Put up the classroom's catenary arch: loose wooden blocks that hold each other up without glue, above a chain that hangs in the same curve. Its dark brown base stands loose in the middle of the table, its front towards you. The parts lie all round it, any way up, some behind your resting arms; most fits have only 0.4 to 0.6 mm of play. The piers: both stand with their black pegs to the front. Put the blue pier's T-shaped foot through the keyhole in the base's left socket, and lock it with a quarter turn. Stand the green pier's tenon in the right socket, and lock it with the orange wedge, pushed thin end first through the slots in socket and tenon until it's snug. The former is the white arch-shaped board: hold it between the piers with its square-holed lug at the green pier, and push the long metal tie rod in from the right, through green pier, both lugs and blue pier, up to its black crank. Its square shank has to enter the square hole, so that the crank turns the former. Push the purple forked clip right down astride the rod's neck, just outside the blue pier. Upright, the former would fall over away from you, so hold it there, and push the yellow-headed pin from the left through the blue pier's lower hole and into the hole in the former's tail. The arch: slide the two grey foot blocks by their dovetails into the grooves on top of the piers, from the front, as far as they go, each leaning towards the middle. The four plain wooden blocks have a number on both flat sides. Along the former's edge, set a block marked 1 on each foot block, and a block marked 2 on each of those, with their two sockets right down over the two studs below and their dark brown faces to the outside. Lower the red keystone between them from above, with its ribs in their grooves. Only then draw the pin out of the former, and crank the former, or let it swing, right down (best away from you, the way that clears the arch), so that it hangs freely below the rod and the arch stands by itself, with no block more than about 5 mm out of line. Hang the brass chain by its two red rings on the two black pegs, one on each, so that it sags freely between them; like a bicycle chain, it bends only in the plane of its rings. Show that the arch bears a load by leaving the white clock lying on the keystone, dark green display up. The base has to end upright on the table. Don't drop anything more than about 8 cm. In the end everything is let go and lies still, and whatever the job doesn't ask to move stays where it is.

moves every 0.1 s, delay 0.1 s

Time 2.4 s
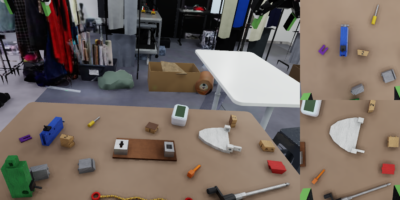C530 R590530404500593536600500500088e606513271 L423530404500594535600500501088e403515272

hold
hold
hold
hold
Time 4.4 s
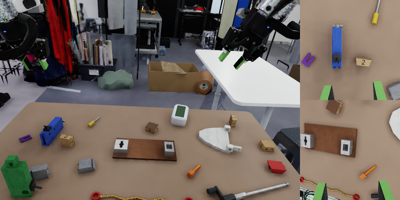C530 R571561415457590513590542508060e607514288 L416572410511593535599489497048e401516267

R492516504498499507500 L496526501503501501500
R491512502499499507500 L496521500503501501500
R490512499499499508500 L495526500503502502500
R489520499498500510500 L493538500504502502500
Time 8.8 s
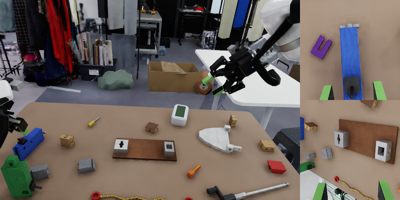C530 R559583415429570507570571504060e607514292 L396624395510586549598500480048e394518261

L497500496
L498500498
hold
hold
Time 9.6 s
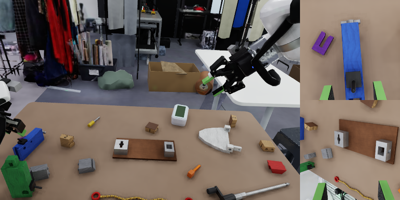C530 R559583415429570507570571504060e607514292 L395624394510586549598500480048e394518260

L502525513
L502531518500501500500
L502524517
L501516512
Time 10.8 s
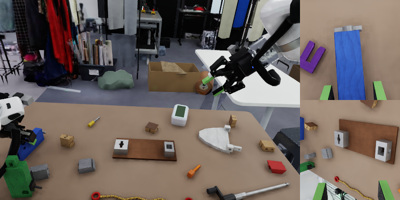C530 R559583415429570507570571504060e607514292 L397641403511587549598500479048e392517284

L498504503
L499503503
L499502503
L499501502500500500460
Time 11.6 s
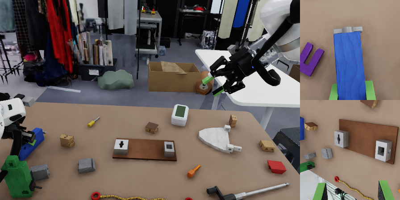C530 R559583415429570507570571504060e607514292 L397643403511587549598499479029e391517287

L498500501500500500471
L500500501500500500471
hold
hold
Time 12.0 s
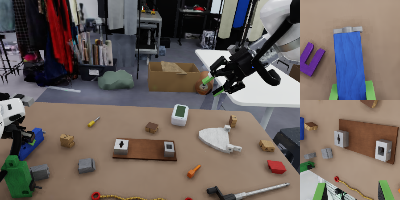C530 R559583415429570507570571504060e607515292 L396643404511587549598499479029e391517286

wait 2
R503498501 L500488501
R506495502 L500476501
R507494502 L504466502499502501490
R506495502 L508465501497504501490
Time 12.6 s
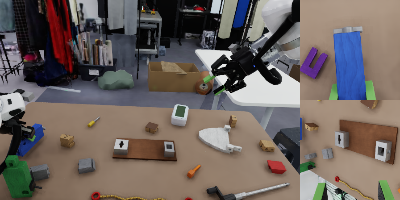C530 R560582415429570507570571504060e607515292 L397637405511587549598500479029e393516282

R504497502 L510471503496504501490
R505496502499501500500 L516478508495506502490
R507494502 L523483510493509504490
R507494502 L527484512492510504490
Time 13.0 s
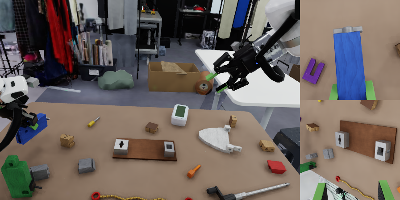C530 R562580416429570507570571503060e607515293 L403626407513590542595500470029e395516276

R507494503 L525486514492510504490
R507495503 L525490514492511504490
R506495502 L524493512493509504490
R506494502 L524492514493509505490
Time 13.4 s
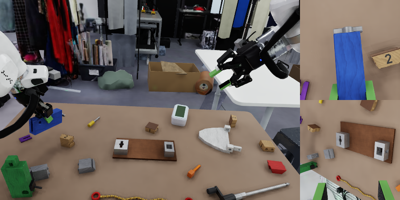C530 R565577417429570508570571503060e608515294 L415621412514594530589501455029e398516282

R506495502 L525491513492511505490
R506495502 L524492512492510504490
R505496501 L524493513493509505490
R504496502 L525494512493510506490
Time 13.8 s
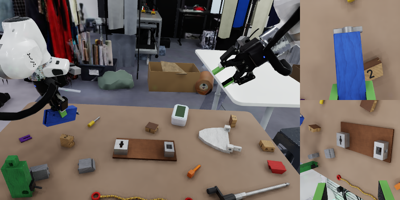C530 R567575418428570507570572503060e608515294 L426618417511598518582501442029e404517292

R504497502 L524493510493509505490
R505497502 L524495510493509506490
R505497501 L524497508493511506490
R504497501 L524496506494509506490
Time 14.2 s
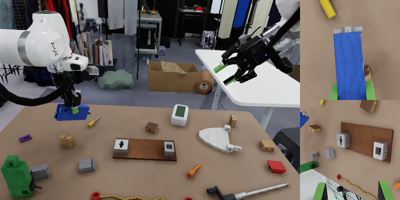C530 R568574419429570507570571503060e608515295 L437616420506600507572501430029e410519301

R504497501 L524493503493510507490
R504497501 L522490498493512509490
R503498501 L519491498495508506490
R502498500 L519491498495508507490
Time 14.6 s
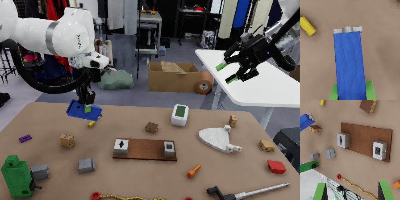C530 R570572420429570507570571503060e608515296 L449614420497600497560500420029e416523309

R502499501 L516489494493511509490
R502498501 L517488495495508508490
R503499500 L517490496496508509490
R502499500 L511493494495511511490
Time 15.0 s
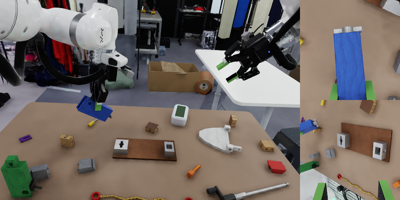C530 R570572420429570507570571503060e608515296 L458611418486599491548499412029e423527314

L522491491494513514490
L525493492494512514490
L515497494495511515490
L512497496496511515490
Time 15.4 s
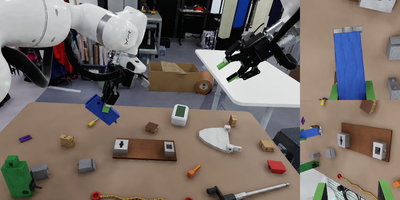C530 R571571420429570507570571503060e609515296 L467609414466593487531498405029e431533319

L516498493497511516490
L515500492497511517490
L513501495497510518490
L513501494498509518490
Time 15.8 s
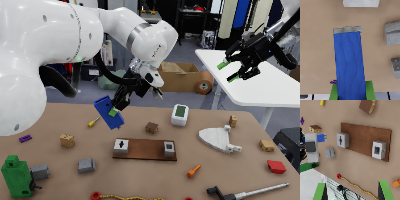C530 R571571420429570507570571503060e609515296 L474610410444582490515498401029e443542322

L513501495499507518490
L513502494500507519490
L513505495501506519490
L513507495502505518490
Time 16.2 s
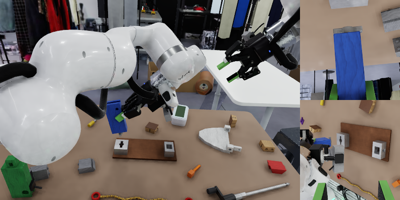C530 R571572420429570507570571503060e609515296 L481612406424565496503498400029e455554324

L506504498501503512490
L500504502501501506490
L497504504
L498507502501500502490
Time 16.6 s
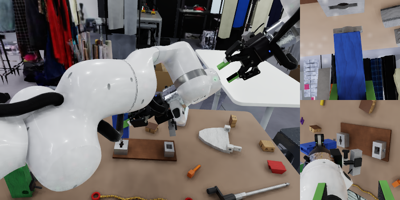C530 R571571420429570507570571503060e609515296 L484616405415553500499499400029e462564323

L500509500
L499506501
L498503502501500502490
L498503502
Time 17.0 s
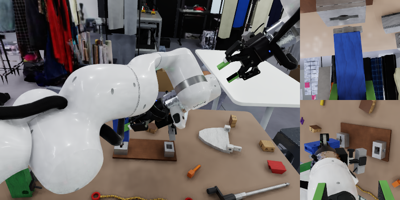C530 R571572420429570507570571503060e609515296 L485620404415552500499499400029e463566323

L499505501
L499502502501500502490
L498498502
L498497502
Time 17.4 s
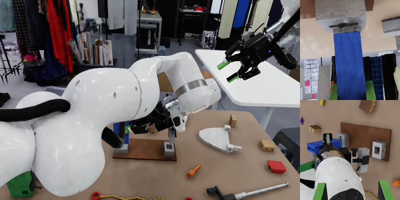C530 R571572420429570507570571503060e609515296 L485622404414551500499499400029e464567324

L497497502
L497497502
L497497502
L498498501
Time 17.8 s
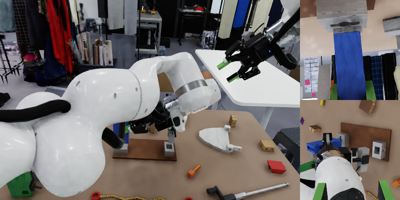C530 R571571420429570507570571503060e609515296 L485622405414550501499499400029e464568324

L499498501
hold
hold
hold
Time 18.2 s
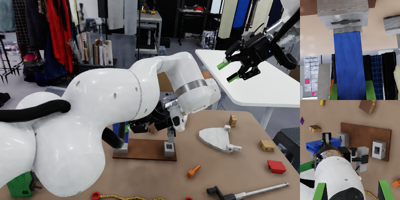C530 R571571420429570507570571503060e609515296 L484622405413550501499500400029e464568324

hold
L500501501
L500503502500499501490
L500504502
L501505501
L501504500
L501503500
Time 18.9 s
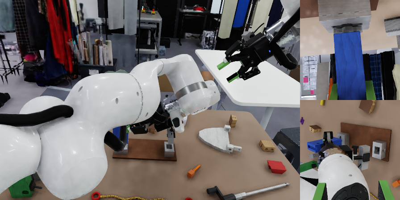C530 R571571420429570507570571503060e609515296 L484623405413549500500499400029e464571325

L501505500
L501507500
L501505499
L501505499
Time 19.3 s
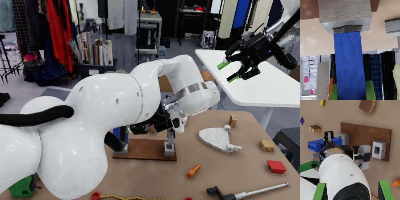C530 R571571420429570507570571503060e609515296 L484624405413549500500500400029e464571325

L501505499
L501505500
L501505500
L501505500
L501505500
L501505500
L501505500
L501505500
L501505500
L500505500
L500505500
L501501500500500498490
L501497500
L501496500
L500494499
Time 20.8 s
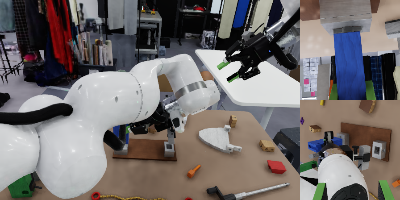C530 R571571420429570507570571503060e609515296 L485624405413550500499500400029e464570324

L500497499
L500499499
L500501500
L500502500
L500503500
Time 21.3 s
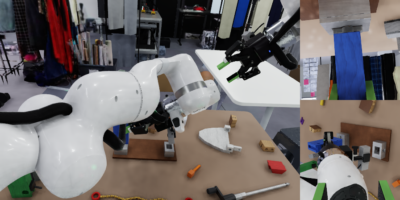C530 R571571420429570507570571503060e609515296 L485624405413550500499500400029e464569324

L500503500
hold
hold
hold
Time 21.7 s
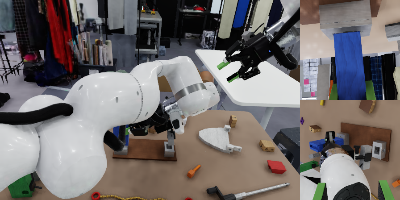C530 R571571420429570507570571503060e609515296 L485625405413550500499500400029e464570324

hold
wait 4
L499502500
L498504500
L498506500
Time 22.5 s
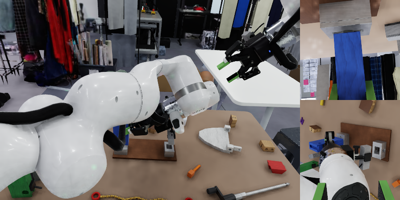C530 R571571420429570507570571503060e609515296 L485625405414550500500500400029e464570325

L499505500
L499504500
L499503500
L499503500500503500490
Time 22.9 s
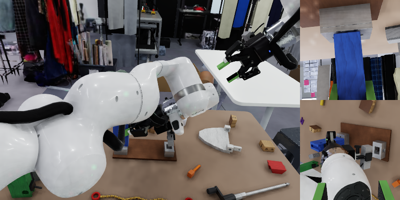C530 R571571420429570507570571503060e609515296 L484626405414550500499500400029e464568324

L499502500500507500490
L498501499500513500490
L498501499501517500490
L498501499501511500490
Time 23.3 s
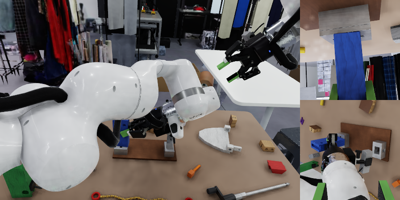C530 R571571420429570507570571503060e609515296 L485627405414550511487499401029e462561321

L498501499501503500490
L499501501
L499501501
hold
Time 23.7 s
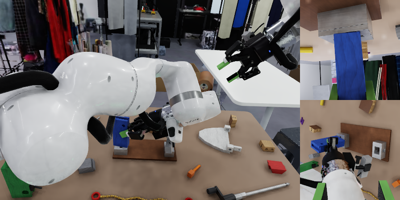C530 R571571420429570507570571503060e609515296 L484627405415551517481500402029e460554318

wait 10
L499500500500508500490
L499500499500516501490
L499500497500520500490
L499500496500519499490
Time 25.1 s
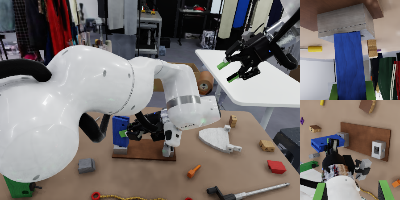C530 R571571420429570507570571503060e609515296 L484627405418549528467499406029e457548314

L499500497500519499490
L499500496500520500490
L499500497500520500490
L499500496500519499490
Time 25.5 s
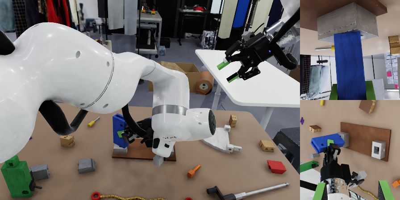C530 R571571420429570507570571503060e609515296 L484627405429549550442499418029e448536307

L499500497500519499490
L499500497500519499490
L499500497500519500490
L499500497500520500490
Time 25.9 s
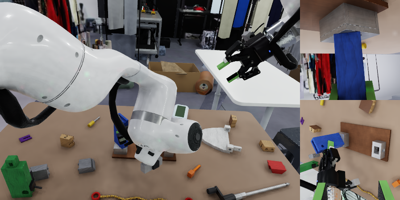C530 R571571420429570507570571503060e609515296 L484627405445550567422499437029e438527302

L499500497500520499490
L499500497500519499490
L499500497500519499490
L500500497500519500490
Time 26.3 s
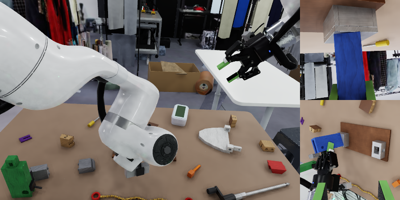C530 R571571420429570507570571503060e609515296 L483627405466550580408499461029e428522297

L499500498499520499490
L499500498499519499490
L499500498500516499490
L500500498501513499490
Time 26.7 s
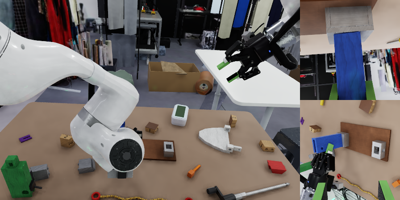C530 R571571420429570507570571503060e609515296 L483627405489550586401499487029e419519293

L501500498500509500490
L500499498500507500490
L501499498500503500490
L501499498
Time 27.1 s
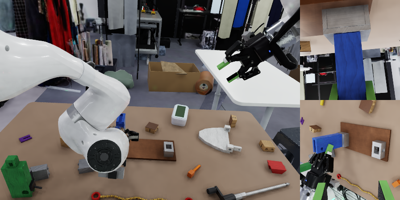C530 R571571420429570507570571503060e609515296 L483627405499550587400499499029e416518292

L501499498
L501499498
L501499498
L501499498
L501499498
hold
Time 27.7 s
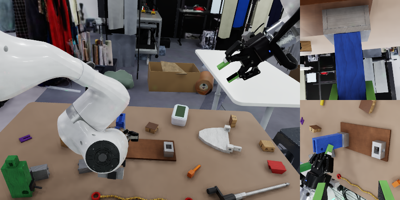C530 R571571420429570507570571503060e609515296 L483627404499550587400499500029e416518292

hold
hold
hold
hold
L501499500500500500514
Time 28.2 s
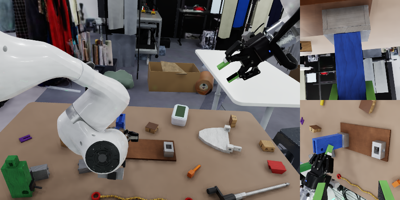C530 R571571420429570507570571503060e609515296 L483627404499550587400499500029e416518292

L501499500500500500509
L501499500500500500510
hold
L498501502
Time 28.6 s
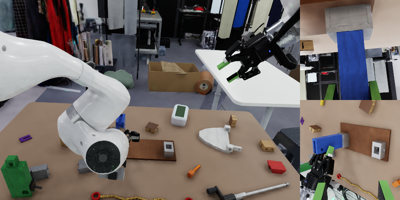C530 R571571420429570507570571503060e609515296 L484626404500550587400499500039e416518292

L499501501
hold
hold
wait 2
R498500500503497502488 L500494490
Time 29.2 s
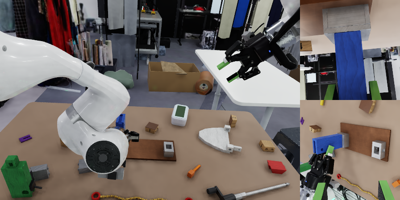C530 R571571420429570507570571503060e609515296 L483627404499550587400499500039e415518291

R496499500506495504488 L500488480
R495499499507494506490 L498479471500497499500
R494499497508493507500 L496475471501493498500
R494499496507494506500 L497479476500493499500
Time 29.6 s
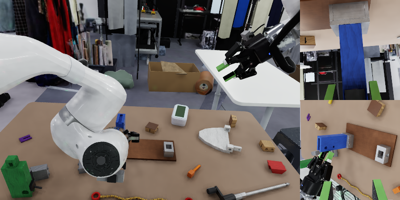C530 R569571420424565508565574515048e609515296 L483621396498550586400501497039e410516286

R491501493509493507500 L496477480500489497509
R488501491512491509500 L493472484500484495509
R492502493507494507500 L496479489501489498507
R492503492507495507500 L496482490500489498500
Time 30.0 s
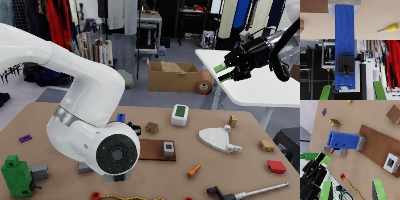C530 R565572417417555508555578532048e609515294 L482610389486550585402506480048e405515280

R488501490511492509500 L491483492499484496500
R484505486513491511500 L491474489499481496500
R486506487514492511500 L490477486500481496500
R485503487515493511500 L483487486500481496500
